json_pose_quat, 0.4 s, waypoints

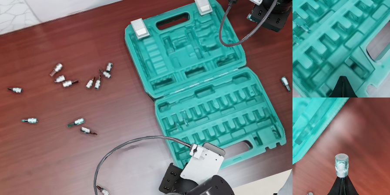R 418 -355 84, 5 -2 -100, 71 -70 5, 3. L 164 -113 41, 48 -44 -76, -68 -74 0, 0. Camera 142 -6 769, 26 -7 -96, -29 -96 -1
{"right": {"position": [0.418, -0.355, 0.084], "rotation": [0.019, 0.921, 0.388, 0.017], "gripper": 0.003}, "left": {"position": [0.164, -0.113, 0.041], "rotation": [0.125, 0.875, -0.340, 0.320], "gripper": 0.000}}

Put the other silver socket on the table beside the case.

{"right": {"position": [0.421, -0.372, 0.043], "rotation": [0.001, 0.885, 0.466, -0.005], "gripper": 0.000}, "left": {"position": [0.159, -0.107, 0.029], "rotation": [0.114, 0.883, -0.346, 0.297]}}
